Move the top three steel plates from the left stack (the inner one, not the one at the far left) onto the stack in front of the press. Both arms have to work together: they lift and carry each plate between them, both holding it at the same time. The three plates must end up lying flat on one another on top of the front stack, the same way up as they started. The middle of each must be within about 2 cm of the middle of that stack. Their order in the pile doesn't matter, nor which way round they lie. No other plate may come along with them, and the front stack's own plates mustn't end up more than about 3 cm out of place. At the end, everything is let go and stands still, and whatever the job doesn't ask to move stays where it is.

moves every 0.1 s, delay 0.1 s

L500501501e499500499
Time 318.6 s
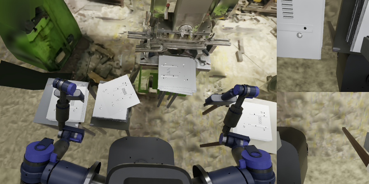C568 R632779336498600503600502498089e639764277 L394778343498600501600502499090e387765287

L501503505503497500500e498501497
L502505510506493501500e495502493
L502507514507491502500e492502491
L502509519509490501500e489503488
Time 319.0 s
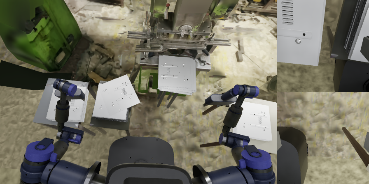C568 R632779336498600503600502498089e639764277 L395780348497600508600502508090e384765284

L503510522511489500500e487503484
L506510523513488499500e484503482
L509510524515487498500e482503479
L512511524515487497500e481502478
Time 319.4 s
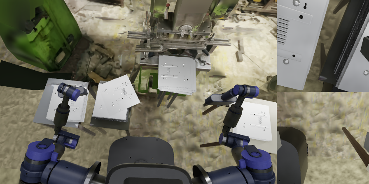C568 R632779336498600503600502498089e639764277 L398784359496596528596497527090e377766277

L517510522515488494500e481501478
L523509519515490491500e480500476
L528509516514491489500e479498476
L532509511513492487500e479497476
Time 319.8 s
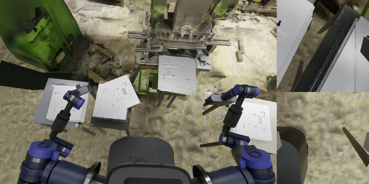C568 R632779336498600503600502498089e639764277 L407788368502588548588476540090e368766267

L537508504512493485500e479496475
L541508498510494483500e480495476
L544508492507496482500e481494478
L545507486505498481500e482493479
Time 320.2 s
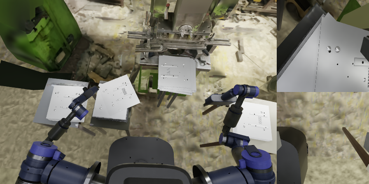C568 R632779336498600503600502498089e639764277 L425791368519577561574448543090e358763258

L545505481503499481500e483493479
L543504476501499481500e485492481
L540503474500499482500e486492483
L536503474498500484500e488493485
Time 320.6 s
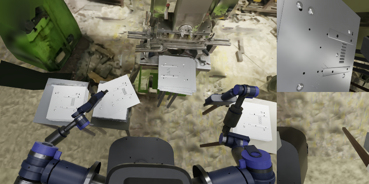C568 R632779336498600503600502498089e639764277 L441793360536569563557430543090e352760251

L531502475497501486500e491494488
L524500479497501488500e492495489
L517499484498500491500e495496492
L510499490499500495500e497498495
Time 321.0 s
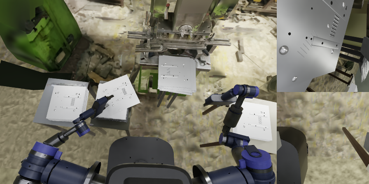C568 R632779336498600503600502498089e639764277 L453793349550562560542422546090e347758247

L505500496e500500498
L502499499
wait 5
R498501502e500500500
R494502507503502499500e499501499
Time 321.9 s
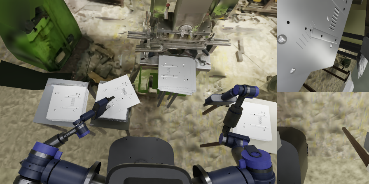C568 R632779336498600503600502498089e639764277 L454793348552562559541421546090e347757246

R487503514506503498500e497502498
R480505520508504498500e496502498
R472506525510505499500e496503497
R464506527512505500500e495503496
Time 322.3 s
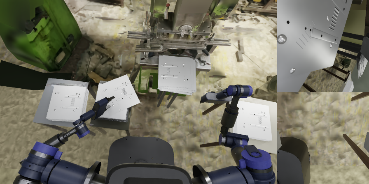C568 R624781345502599515600499490089e638765276 L454793348552562559541421546090e347757246

R456505527513505502500e495504496
R448504526514504504500e495504495
R442503523514504506500e495504495
R436502517513504509500e495504495
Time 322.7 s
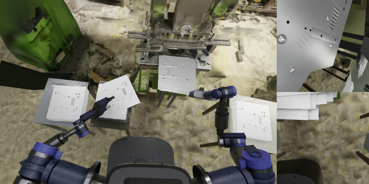C568 R603783358499594535598507482089e636766274 L454793348552562559541421546090e347757246

R433501511512503511500e495504495
R432500505510502512500e496504495
R434500500508502513500e496503496
R438499495507501513500e497503496
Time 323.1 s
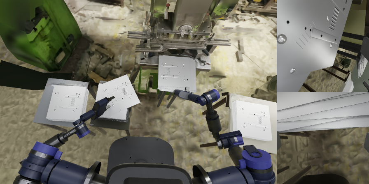C568 R577783362487586549595526480089e634768272 L454793348552562559541421546090e347757246

R446499491505500512500e498503496
R456499490503500510500e498502497
R467499492502500508500e498501498
R481499495501499505500e499501499
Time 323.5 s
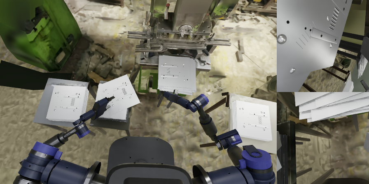C568 R554782359473578556588544481089e633769271 L454793348552562559541421546090e347757246

R494499498e500500500
hold
hold
hold
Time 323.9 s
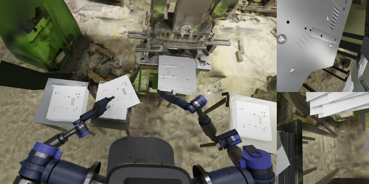C568 R552782359471577556587545482089e632769271 L454793348552562559541421546090e347757246

hold
R496501500e499500500
R485502503500500504500e497500501
R472503506501500508500e496500501
R461505507501500510500e494500502
R451505507501500513500e492500504
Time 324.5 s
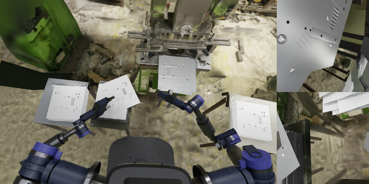C568 R543783361465574557583553483089e631769271 L454793348552562559541421546090e347757246

R444505505501500516500e491500504
R441506503500500517500e490500504
R440507501499500518500e489499505
R441506499498500518500e489499505
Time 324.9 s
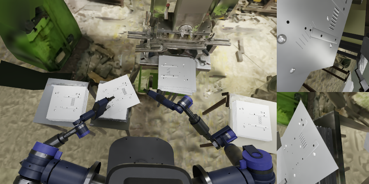C568 R515785364446560558565574483089e627769273 L454793348552562559541421546090e347757246

R445505497498500518500e489499505
R450504496498500518500e490499505
R458503495498500516500e491499505
R465502495498500513500e492499504
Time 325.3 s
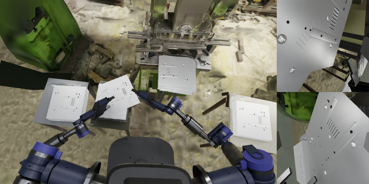C568 R494787363431545557542589480089e623768275 L454793348552562559541421546090e347757246

R473502495498500511500e493499504
R481501496498500509500e495499503
R489501497499500505500e497500501
R496500499e498500501
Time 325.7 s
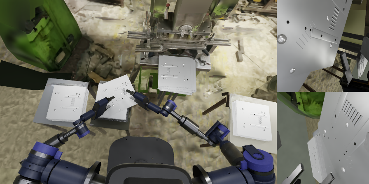C568 R485788361426537556530593478089e621768276 L454793348552562559541421546090e347757246

hold
hold
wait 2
R500506500500501500460 L500504500500497500460
R500512500500501500460 L500509500500495500460
